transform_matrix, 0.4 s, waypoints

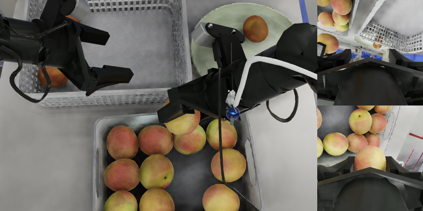R 297 -21 142, 4 63 -77, -27 75 60, 51. L 388 88 163, 26 -75 -61, 88 45 -18, 80. Camera 3 1 726, 47 2 -88, 1 -100 -2
right matrix: -0.962 -0.270 0.042 0.297 -0.183 0.752 0.633 -0.021 -0.203 0.601 -0.773 0.142; gripper: 0.051
left matrix: -0.404 0.877 0.258 0.388 0.487 0.445 -0.751 0.088 -0.774 -0.178 -0.607 0.163; gripper: 0.080

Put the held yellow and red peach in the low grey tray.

right matrix: -0.810 -0.585 0.028 0.267 -0.537 0.761 0.364 -0.032 -0.234 0.280 -0.931 0.123; gripper: 0.047
left matrix: -0.509 0.777 0.371 0.492 0.616 0.630 -0.473 0.150 -0.601 -0.013 -0.799 0.119; gripper: 0.081
